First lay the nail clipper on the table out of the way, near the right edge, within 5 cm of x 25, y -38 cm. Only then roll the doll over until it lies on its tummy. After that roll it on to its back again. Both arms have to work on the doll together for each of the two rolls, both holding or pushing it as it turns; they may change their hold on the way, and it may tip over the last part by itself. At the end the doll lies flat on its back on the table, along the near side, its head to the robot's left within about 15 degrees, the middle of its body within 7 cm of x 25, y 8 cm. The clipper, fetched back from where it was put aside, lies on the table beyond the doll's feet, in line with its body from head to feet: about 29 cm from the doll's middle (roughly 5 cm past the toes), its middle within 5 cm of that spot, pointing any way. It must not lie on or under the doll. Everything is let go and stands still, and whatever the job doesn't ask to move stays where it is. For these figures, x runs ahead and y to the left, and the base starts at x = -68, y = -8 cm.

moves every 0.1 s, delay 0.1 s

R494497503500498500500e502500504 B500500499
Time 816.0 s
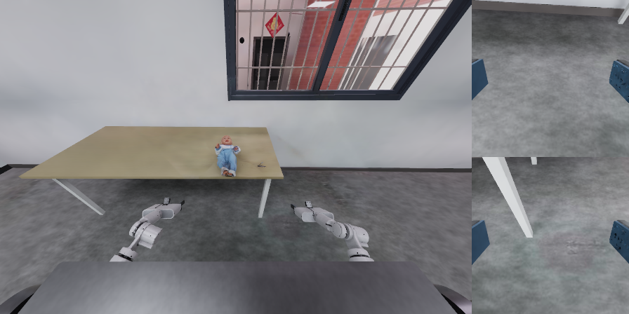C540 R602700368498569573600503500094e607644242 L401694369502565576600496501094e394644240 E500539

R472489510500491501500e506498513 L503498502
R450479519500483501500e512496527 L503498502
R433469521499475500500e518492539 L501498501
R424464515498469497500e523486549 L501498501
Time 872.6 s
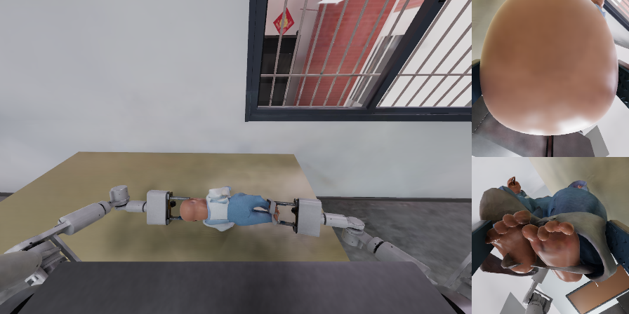C540 R543651331403513522497580441083e648622255 L441649334600504497505421561088e350610281 E500539

R500508500482505498490 L501500500484500503490
R500508500483505497490 L501500500484499504490
R500509500483505496490 L500501500484499504490
R500510500482504496490 L500501500484499503490
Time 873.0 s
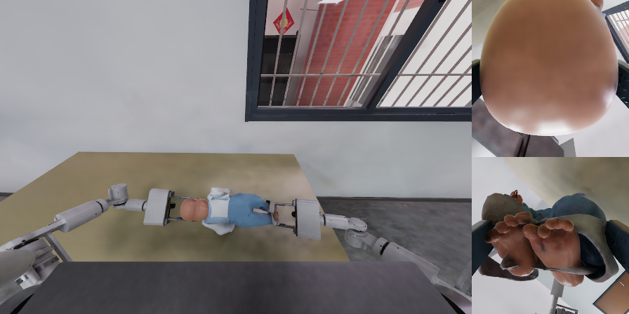C540 R543655331406523525494562422083e652618255 L441649335600508497507440580088e347607282 E500539

R500510501482503496490 L501501500485499504490
R499511501483503496490 L501501500485499504490
R499511501483502496490 L501501500485499504490
R499512501482502495490 L502501500484498504490
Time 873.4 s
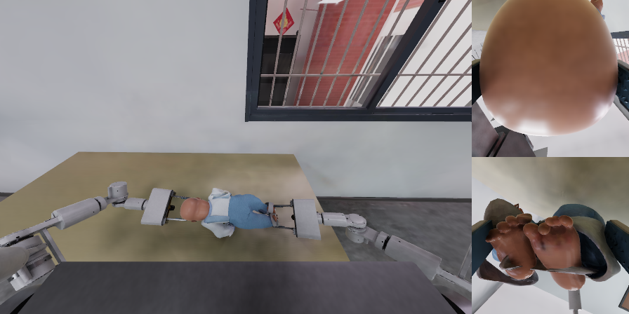C540 R543661331409535522493539408083e655613261 L441650335599514497508463593088e345603283 E500539

R499506501490501497490 L501500500492499502490
R499505501491500498490 L501500500493499502490
R499509500487500498490 L501500500489499503490
R498508501489500497490 L501500501491499503490
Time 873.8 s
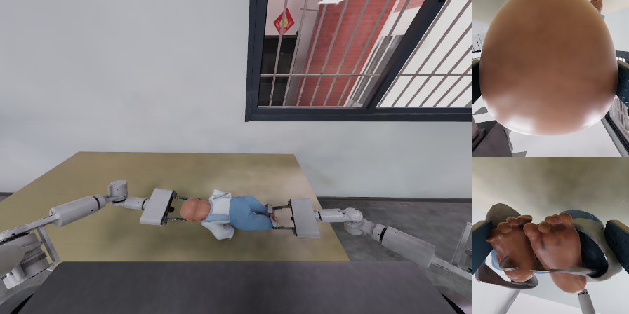C540 R543665331411543516494522403083e655609267 L442651334598518496507481598088e344600284 E500539

R498507501493500498490 L501500501495499502490
R499507501496500498490 L501500500498500502490e499503496
R498506500497500498490 L501500500499500502490e499504495
R498506500498500498490 L501501500500500502490
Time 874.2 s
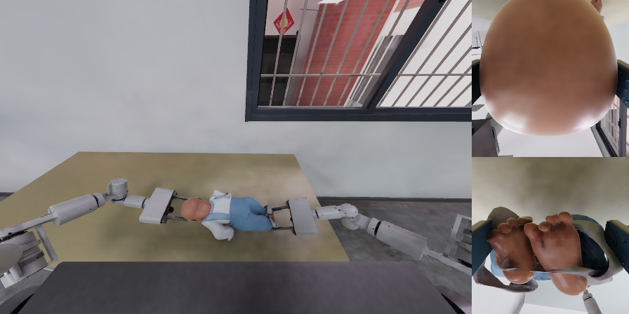C540 R543669331413548511494513401083e653608272 L442651335598521496506490599088e343599284 E500539

R499506500498500499490
R499505500498500499490 L501500500500500501490
R499504500497500499490 L501500500499500501490
R499504500
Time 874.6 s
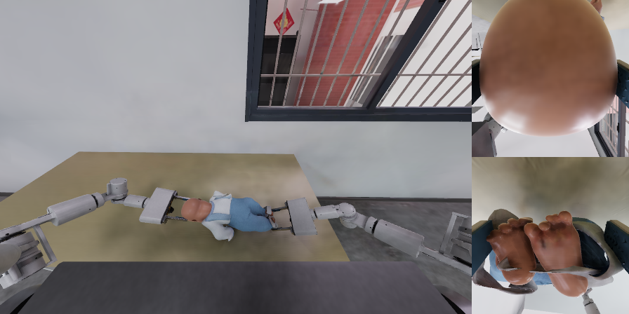C540 R543671331414550510495511401083e652608273 L442652335597523496506492600088e342599284 E500539

R499503500498501499490 L501500500500500501490
R499503499
R499502500498500499490 L500499500500500501490e500504496
R499502500 Le500505495
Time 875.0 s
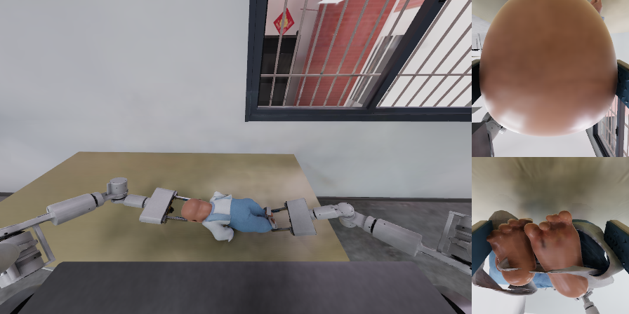C540 R543673331415552509495509401083e652608274 L442652335597525496506494600088e342598284 E500539

R499502500 L501500500
R499502500499501499490 L501500500501500501490
R499502500
R499502500498500500490 L500499500500500500490
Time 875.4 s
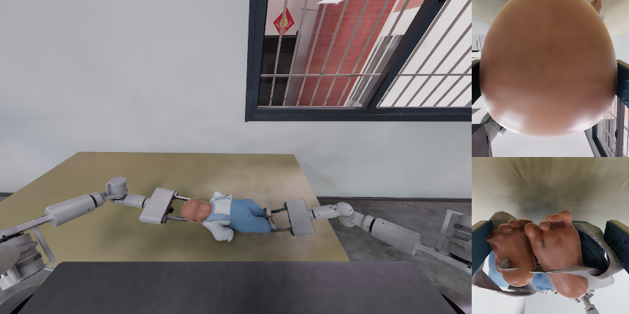C540 R543674331416553508496509400083e651608275 L442652334596526496506494600088e342599283 E500539

L501500500
R499501500498501499490 L501500500500500501490
R500502500
R499502501
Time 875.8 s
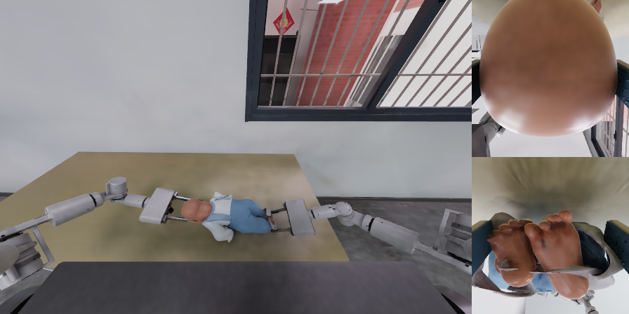C540 R543675331416554508496507400083e651608276 L442653334596527496505496600088e342599283 E500539

R499502500
R499501500498500500490 L501500500500500500490
R499501500
hold
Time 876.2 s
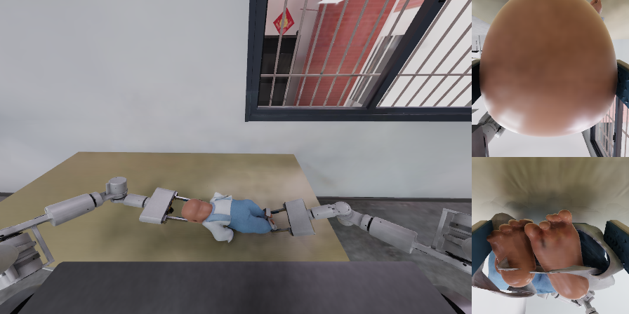C540 R543676331417555507496507400083e650608276 L442653334596527496505497600088e341598283 E500539

hold
hold
hold
R501499500499501500514 L498499501501501500514
R503499500499501500511 L497498501501501500507
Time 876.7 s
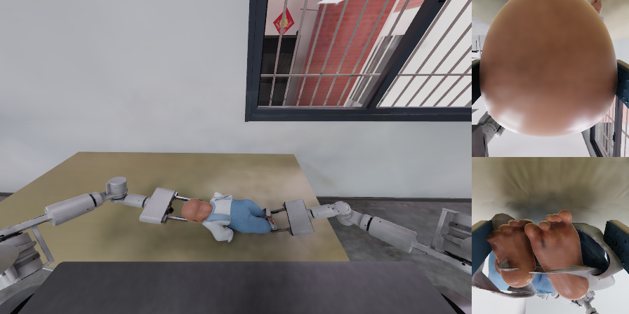C540 R543676331417555507496506400084e650608276 L442653335596527496505497600088e341598283 E500539

R503500500499500500509 L497498500501500500506
R503500500 L497499500
R503500500 L497500501
R503500500 L498500501
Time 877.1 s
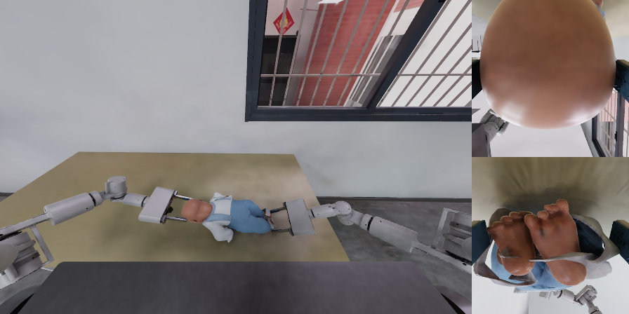C540 R543676331417555507495505400093e651608276 L442652334596527495506496600094e341598283 E500539

R503500499 L498499501
R503500499 L497499500
R503500500 L497499500
R502500500 L497499500
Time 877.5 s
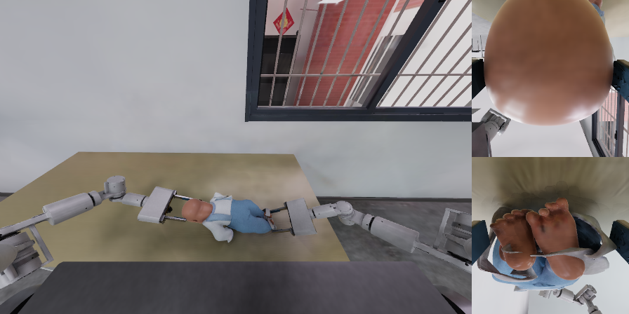C540 R545676331417555507495505400093e651607276 L441651334596527495506496600094e341598283 E500539

R502500500 L498500501
R503500500 L498500501
R503501500 L497499501
R503501500 L497499501
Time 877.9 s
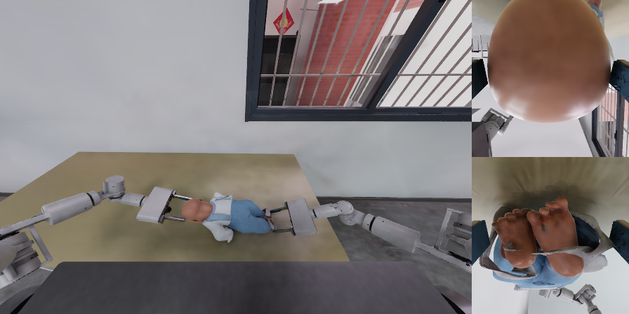C540 R545675331416555507495505400093e651607276 L440651334596527495506496600094e341597283 E500539

hold
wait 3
R498500500 L502501500
R496500500 L503502499
R495501500 L503502499
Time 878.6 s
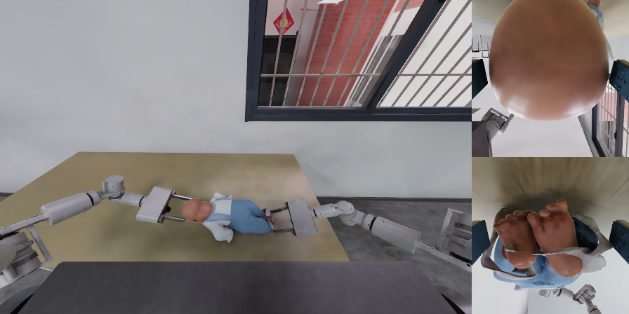C540 R546676331416555507495505400093e652607275 L439651335596527495506496600094e341597283 E500539

R496501500 L502501500
R496501501 L502501500
R497501501 L502502500
R497501500 L502502500
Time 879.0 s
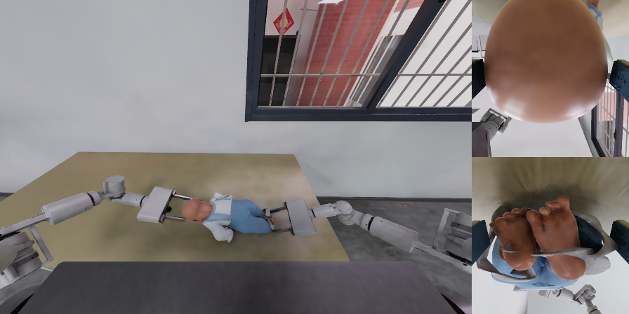C540 R544676331416554507495505400093e651608276 L440651335596527496506496600094e341597283 E500539

R497500500 L502501500
R497500500 L502501500
R497501500 L502501500
R497501500 L502501500
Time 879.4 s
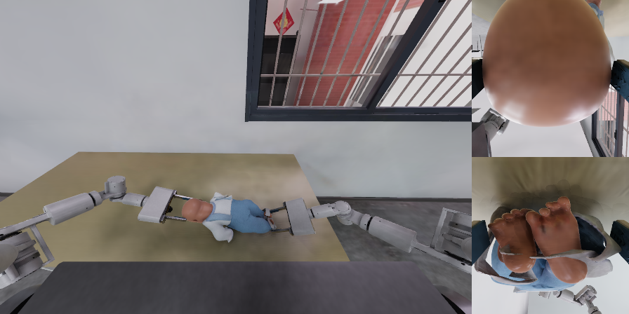C540 R543676332417555507495505400093e650608276 L441651335596527496506495600094e341598283 E500539

R497500501 L502501500
R497500501 L502502500e501505496
R497501500 L501502500e501505496
R497501500 L502501499
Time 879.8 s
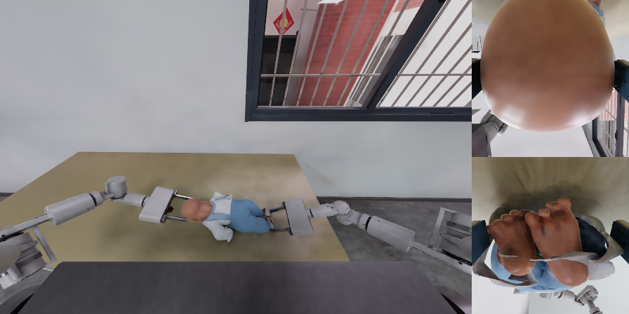C540 R542677332417555507495505400093e649609277 L441652335596527496506495600094e342599283 E500539

R497500500 L502501500
R498500499
hold
hold
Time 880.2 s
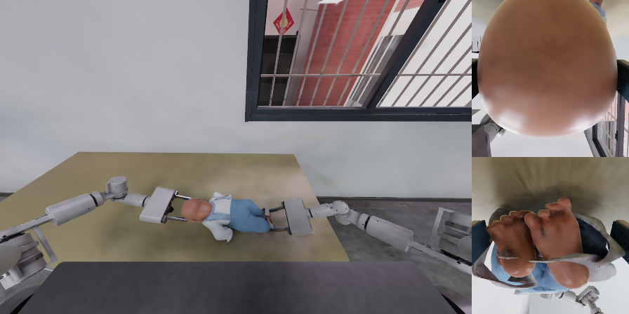C540 R542677333417555508494505400093e649609277 L442652335596527496506495600094e342599283 E500539

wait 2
R499500500500500500460 L500500500500500500460
R499500500500500500460 L500500500500500500460
R499500500500499500460 L500500500500500500460
R500500500500499500460 L500500500500500500460
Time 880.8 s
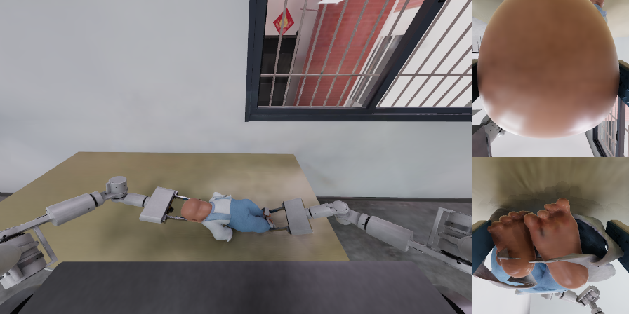C540 R541677333417555508494504400084e649609277 L442652335596527495506495600089e342599283 E500539

R500500499501500500460 L500501500500500500460
R500500499501500500460
hold
hold
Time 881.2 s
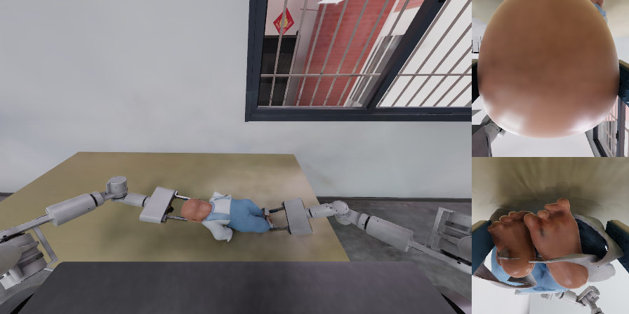C540 R541677333417555508494505400084e649609277 L442652335596527495506495600089e342600283 E500539

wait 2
R499494500502500502490 L500499500502500499490
R500488499503500504490 L500498500503500497490
R501486499504500504490 L500497500503501496490
R500485500504500504490 L500497500504501496490
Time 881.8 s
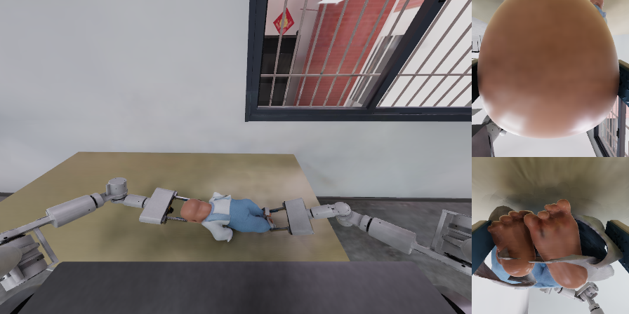C540 R542674332415552509494508400084e650609275 L441653334597525496506493600089e343601282 E500539

R500485500504500504490 L500497500504500496490
R500485499504500504490 L500497500504500496490
R500487499503500504490 L501498499503501497490
R500487500508500504490 L501497500508502496490
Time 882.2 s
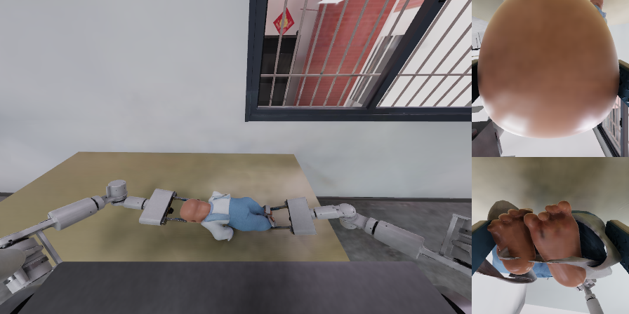C540 R542669332413547512494514401084e653609272 L441653334598520496506488599089e344604281 E500539

R500486500513500505490 L500497500514502495490
R500490499509500504490 L501498499510502497490
R500490498510500504490 L501497499511502497490
R500486499516500504490 L501496500517502496490
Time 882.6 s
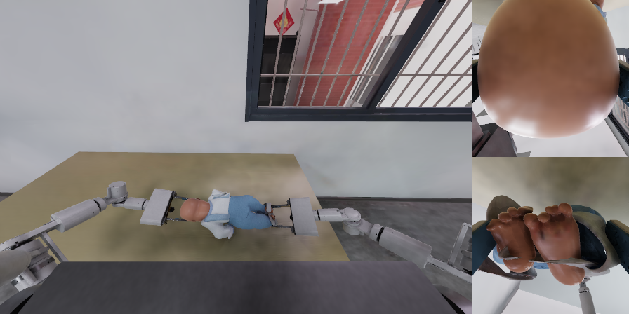C540 R542663333410539519493530405083e654611266 L441652335599516497508472596089e346607280 E500539

R500486498517499505490 L501497499518502495490
R501487498516497505490 L501498499517502495490
R500487498515496505490 L501498499517502496490
R499487499516496505490 L501497499517502496490
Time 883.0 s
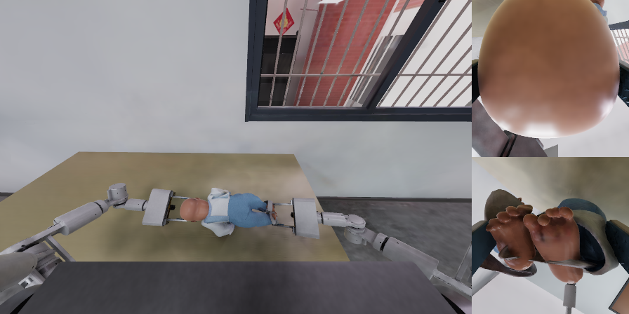C540 R543658333407528525494555416083e653616259 L441651335599511497508448585089e348610279 E500539

R499488499516496505490 L501497499518502496490
R500489498516495505490 L501498499517501496490
R500490499516495504490 L501498499518501496490
R499490499516495503490 L502498499518501496490
